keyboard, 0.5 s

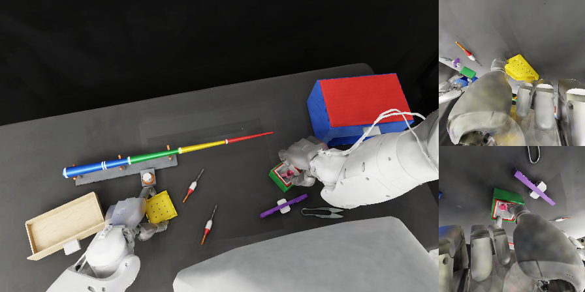R 190 824 280, 0 100 0, 23 0 -97, 26, tips -41 -78 197, -38 -109 196, -19 -77 100, 0 -79 94, 19 -84 81. L -169 865 178, 31 94 15, -46 1 89, 71, tips -53 60 200, -53 144 200, -17 76 101, 2 78 95, 22 81 85. Camera 875, 0 92 39, 100 0 0

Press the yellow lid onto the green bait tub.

R> a25 r64 s4 i3 q1 j12 z11 thumb -2 4 1 index -2 -6 2 L> d12 r60 w7 k4 l9 x43
